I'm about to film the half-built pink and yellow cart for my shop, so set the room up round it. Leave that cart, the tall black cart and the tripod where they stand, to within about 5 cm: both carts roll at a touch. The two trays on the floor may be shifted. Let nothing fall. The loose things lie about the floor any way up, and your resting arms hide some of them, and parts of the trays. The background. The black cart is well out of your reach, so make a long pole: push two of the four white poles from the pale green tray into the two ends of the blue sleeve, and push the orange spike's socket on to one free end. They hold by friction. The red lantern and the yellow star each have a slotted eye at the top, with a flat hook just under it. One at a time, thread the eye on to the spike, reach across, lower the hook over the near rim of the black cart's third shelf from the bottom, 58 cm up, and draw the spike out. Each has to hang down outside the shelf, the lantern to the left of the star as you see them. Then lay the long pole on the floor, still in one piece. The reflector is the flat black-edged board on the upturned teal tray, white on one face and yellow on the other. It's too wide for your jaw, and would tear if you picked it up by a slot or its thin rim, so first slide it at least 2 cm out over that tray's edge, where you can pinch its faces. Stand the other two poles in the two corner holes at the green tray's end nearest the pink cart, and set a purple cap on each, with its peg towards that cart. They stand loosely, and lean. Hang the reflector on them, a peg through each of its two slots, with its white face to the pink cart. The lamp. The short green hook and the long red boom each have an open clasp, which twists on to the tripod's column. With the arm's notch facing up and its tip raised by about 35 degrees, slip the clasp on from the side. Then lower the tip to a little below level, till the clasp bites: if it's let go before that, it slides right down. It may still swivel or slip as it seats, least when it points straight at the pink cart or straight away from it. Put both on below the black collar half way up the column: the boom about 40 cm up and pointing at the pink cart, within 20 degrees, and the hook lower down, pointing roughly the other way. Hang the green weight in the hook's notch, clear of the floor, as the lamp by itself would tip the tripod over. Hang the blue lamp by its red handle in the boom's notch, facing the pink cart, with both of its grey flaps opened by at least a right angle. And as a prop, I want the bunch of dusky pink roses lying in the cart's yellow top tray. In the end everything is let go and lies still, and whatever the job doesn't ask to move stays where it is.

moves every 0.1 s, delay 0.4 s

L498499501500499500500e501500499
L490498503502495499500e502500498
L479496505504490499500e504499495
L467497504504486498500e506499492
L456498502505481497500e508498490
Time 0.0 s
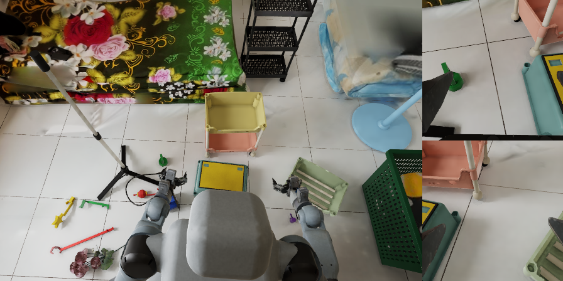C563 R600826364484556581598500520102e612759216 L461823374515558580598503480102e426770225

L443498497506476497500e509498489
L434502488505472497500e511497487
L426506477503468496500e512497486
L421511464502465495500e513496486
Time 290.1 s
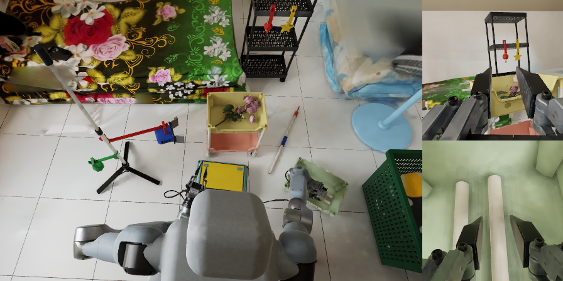C563 R673882349564574479448522418030e593771298 L498769360532470590595509469026e395757275

R501502498500501500473
R500502498500500500477
R501501499500500500487
R501500499500500500487
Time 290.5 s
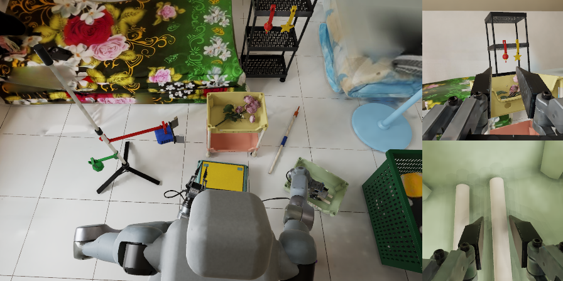C563 R675883349564574479448522418023e594769301 L498769360532470590595509469026e395757275

R501500498500500500487
hold
R501501498
hold
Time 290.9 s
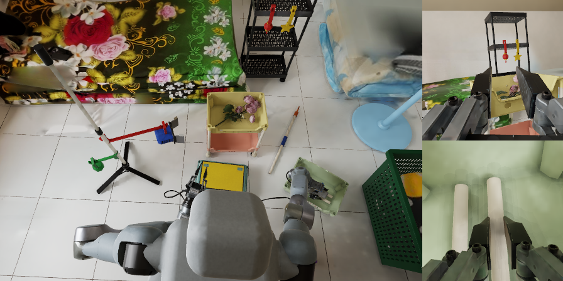C563 R675883349564574479447522418014e594769302 L498769360532470590595509469026e395757275

hold
hold
hold
R501480499
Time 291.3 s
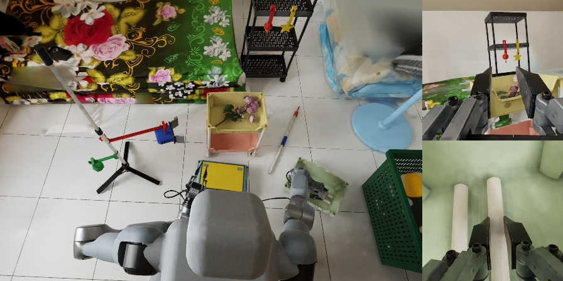C563 R675883349564574479448522418014e594770300 L498769360532470590595509469026e395757275

R500460499
R505446504
R505444507
R500450512504501501490
R496455517507503504490
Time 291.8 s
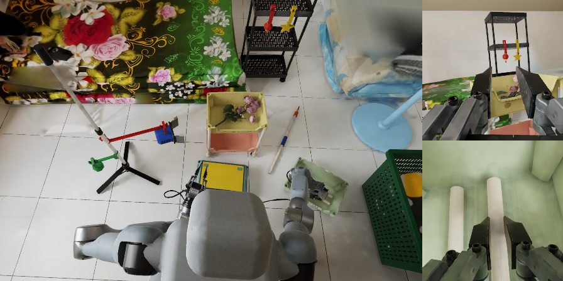C563 R673877347563574477446520418014e594772294 L498769360532470590595509469026e395757275

R491468526511505508490e496500504
R488479529513507510490e492499513
R483486531513509512490
R484486533513508512490
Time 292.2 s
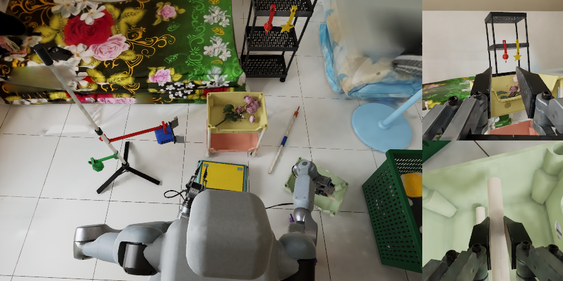C563 R672858351560577479444522420015e596776284 L498769360532470590595509469026e395757275

R486487533513508511490
R485488532513508511490
R484488532513508512490
R484487531513508512490
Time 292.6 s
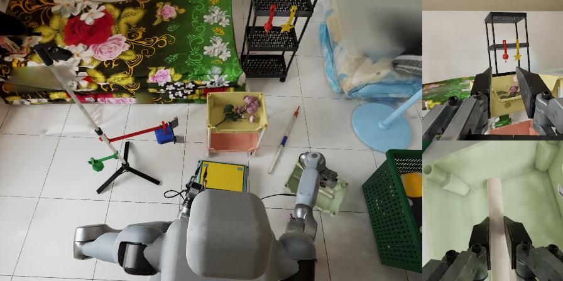C563 R666851364544589489431525432015e595775289 L498769360532470590595509469026e395757275

R484487531513509511490
R484488531512509512490
R484488532512508512490
R486488532513508511490
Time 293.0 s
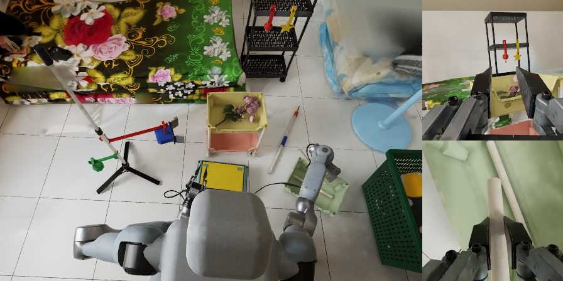C563 R661847375529596500421524443015e594773294 L498769360532470590595509469026e395757275

R484489531513508511490
R484489530512508512490
R485488531512508512490
R485488531513509512490
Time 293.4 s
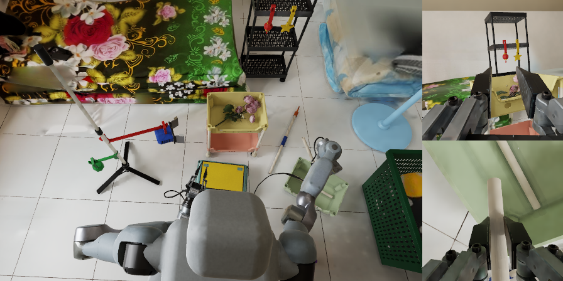C563 R653841389512598517411518458015e592770301 L498769360532470590595509469026e395757275

R486490529512508511490
R488493524510507509490
R490494520508505507490
R493502512505503505490
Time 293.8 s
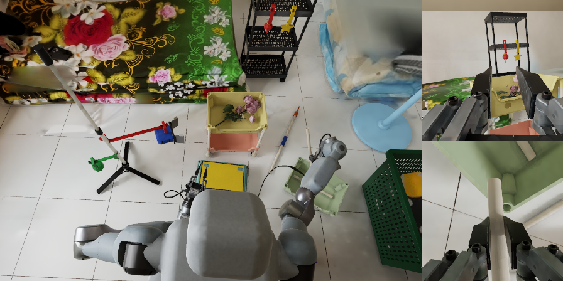C563 R648837400500595531405510470015e590768305 L498769360532470590595509469026e395757275

R497507507503502503490
R498510504
R497508504501501502490
R497506505
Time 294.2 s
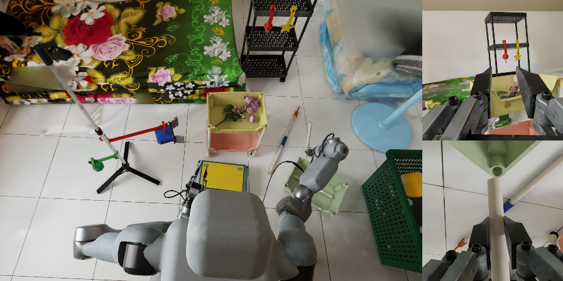C563 R644836407493590542403503477015e588767307 L498769360532470590595509469026e395757275

R498506504501501501490
R499506504502501501490e503501497
R498506503e504501496
R501506498
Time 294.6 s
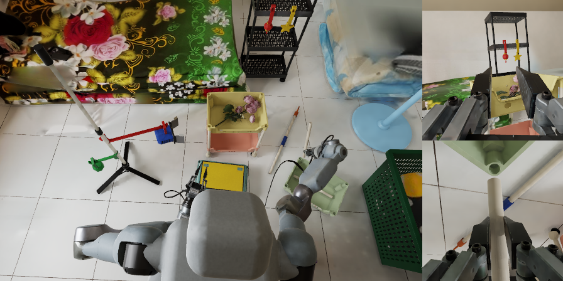C563 R643839408492590543402501479015e588767308 L498769360532470590595509469026e395757275

R502503498
R502500499
R502500499
R502500499
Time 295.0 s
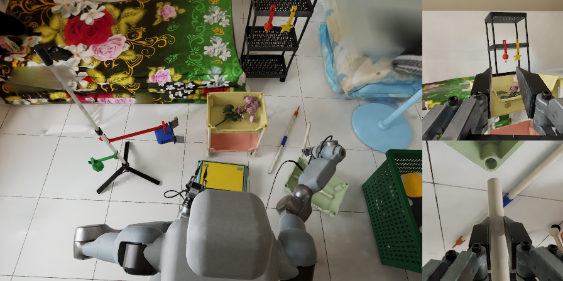C563 R642841410491589545402500479015e588767308 L498769360532470590595509469026e395757275

R502500499
R502499499
R502499499
R502500499
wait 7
R501502499
R501505498
R501506497
R500506497500500501490
R501506497
R501506497
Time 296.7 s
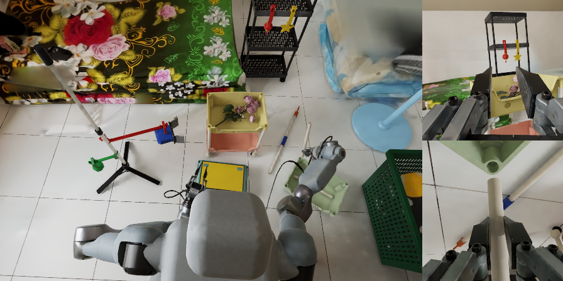C563 R643842410491589545402501479015e588767307 L498769360532470590595509469026e395757275

R500506497
R501506497
R501505498
R500506499
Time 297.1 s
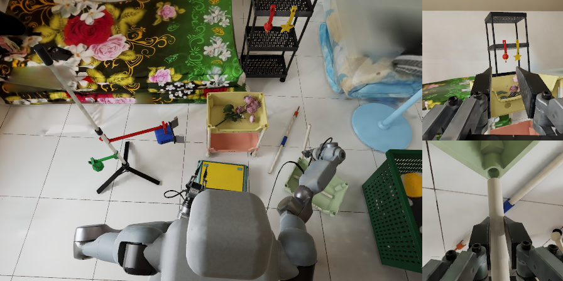C563 R643844408491589545402500479015e589767307 L498769360532470590595509469026e395757275

R500507500
R499505500
R500505500
R500505501e505500497
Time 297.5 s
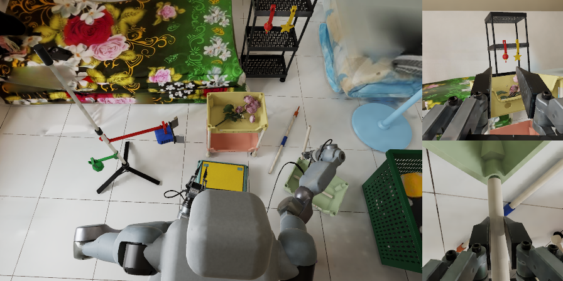C563 R643847408491589545402500479015e589767306 L498769360532470590595509469026e395757275

R499504501e505500497
R500504501
R498504504
R498504506
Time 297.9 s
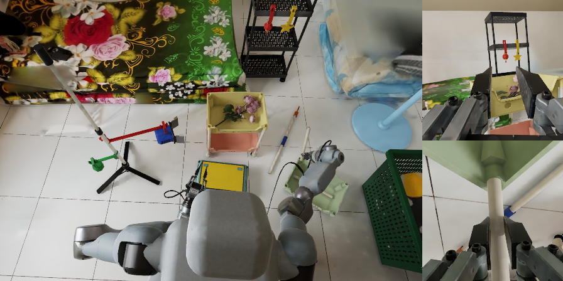C563 R643848408490589545402500480015e590767306 L498769360532470590595509469026e395757275

R497505507
R498504502505500502490
R499501498510500503490
R501503492511501503490
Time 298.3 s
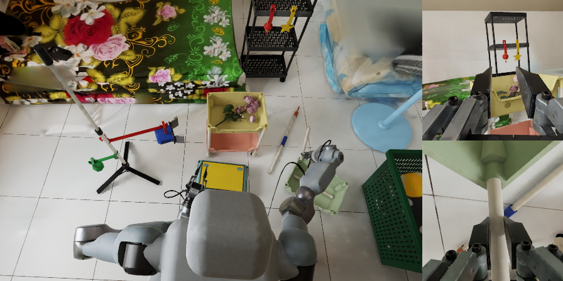C563 R643849410491589545402500480015e591767306 L498769360532470590595509469026e395757275

R500503492511501502490
R500503493511500502490
R500504493510500502490
R500504493510501502490
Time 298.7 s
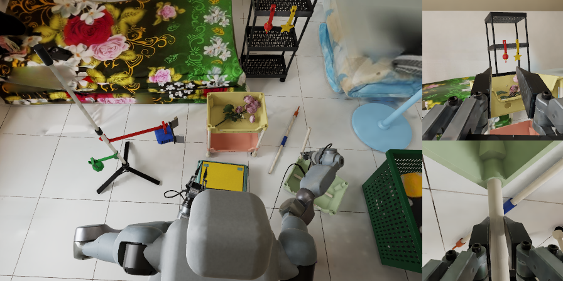C563 R644849410488583555402499480015e590769304 L498769360532470590595509469026e395757275

R500504493510501503490e501509482
R499504494509500503490e504507484
R501506493506499501490
R500504496503500501490
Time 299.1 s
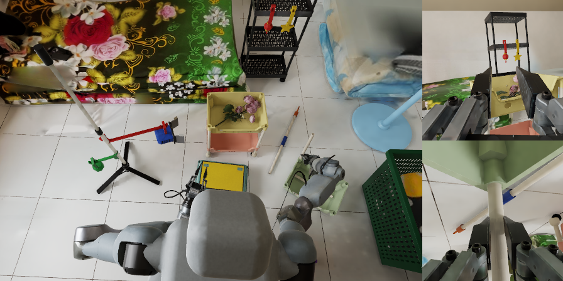C563 R644849408486573567402500480015e589773298 L498769360532470590595509469026e395757275

R500503497
hold
hold
hold
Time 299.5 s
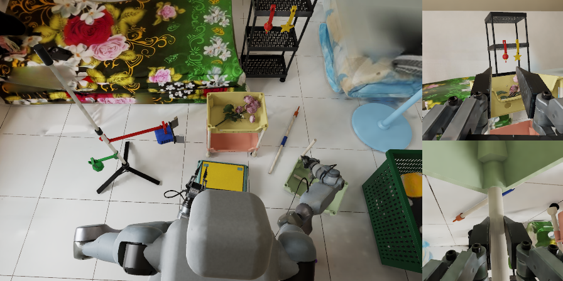C563 R644851406484565574402499480015e589775293 L498769360532470590595509469026e395757275

R500500500500500500532
R500500500500500500532
R500500500500500500527
R500500500500500500510
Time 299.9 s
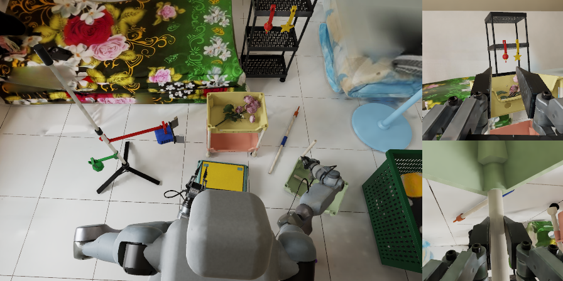C563 R644851406484565574402499480015e589775293 L498769360532470590595509469026e395757275

hold
hold
hold
hold
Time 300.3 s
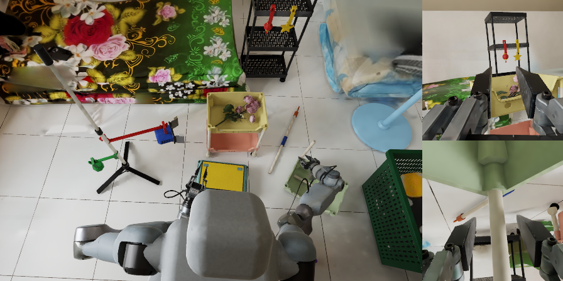C563 R644851405484565574402499480045e589775293 L498769360532470590595509469026e395757275

R502489490
R504479479
R507471476
R506469478
R504479488
R502492496e500503491
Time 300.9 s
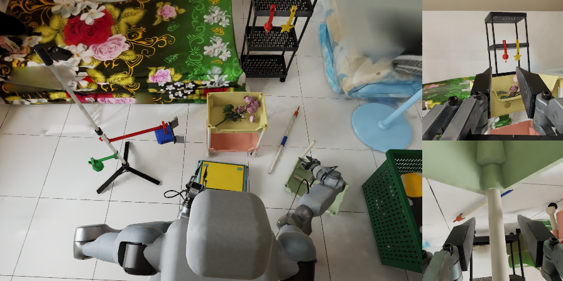C563 R644847401484565574402498480046e588776291 L498769360532470590595509469026e395757275

R498499500e502502494
hold
hold
hold
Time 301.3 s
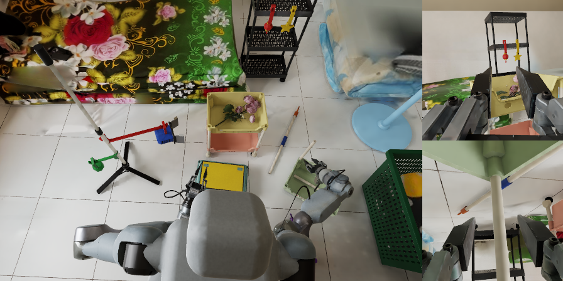C563 R646839396484565574402499480046e585779285 L498769360532470590595509469026e395757275

hold
R505505493495498494483
R509510486490495489483
R511511484488494487488
R511510484488494487500
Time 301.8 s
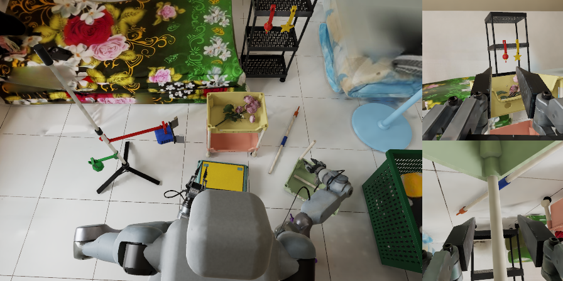C563 R646839396484565574402499480046e586779284 L498769360532470590595509469026e395757275

R510511484487494487500
R511511484487494487500e514499488
R511511484488494487500e514499488
R511512482487494487500
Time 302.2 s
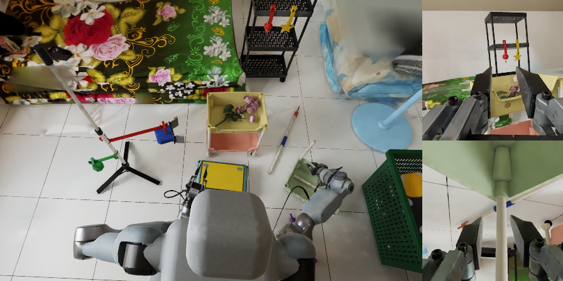C563 R650845389493580560405513471030e590779281 L498769360532470590595509469026e395757275

R509513483487494487500
R510511485488494487500
R510512484487494487500
R510511483487494487500
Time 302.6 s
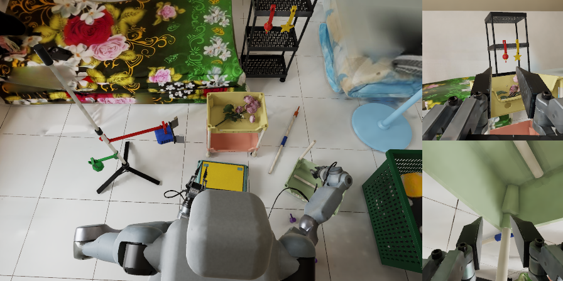C563 R655849383503589546410523462030e593779278 L498769360532470590595509469026e395757275

R509512484487494488500
R510513483487494488500
R510513483487494488500
R510512484488494487500
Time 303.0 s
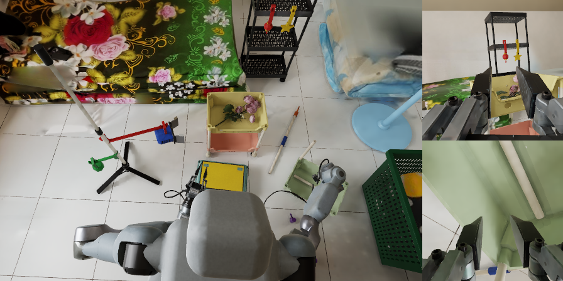C563 R660854376519594529420532449030e596778277 L498769360532470590595509469026e395757275

R510512484487494487500
R510512483487494488500
R509511484488495489500
R508509488490495491500
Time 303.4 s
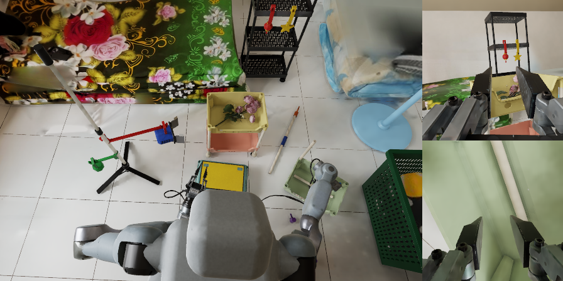C563 R664859370533593516429535439030e598778276 L498769360532470590595509469026e395757275

R506507492492496493500
R504503496496498495500
R503503497497499496500
R503503496496498496500
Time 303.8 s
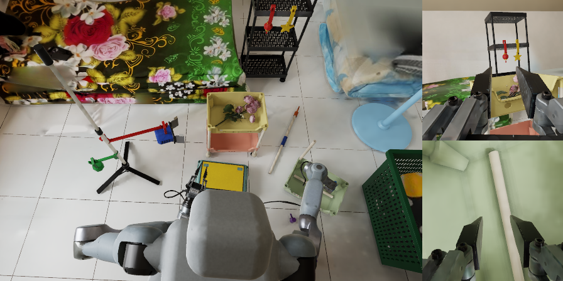C563 R668864363547588504440535428030e599777277 L498769360532470590595509469026e395757275

R502505495495498496500
R503504496496498496500
R503504497496498496500
R502504496496498496500e493502506
